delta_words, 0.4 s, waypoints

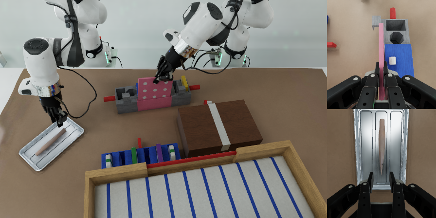R -430 771 518, -13 98 -17, -80 -1 60, 35. L -28 671 659, -56 82 -9, -17 -1 99, 8. Camera 860, 0 80 60, 100 0 0

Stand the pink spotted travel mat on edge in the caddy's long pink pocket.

R close 1 L right 3 down 3 away 2 tipaway 0 close 8
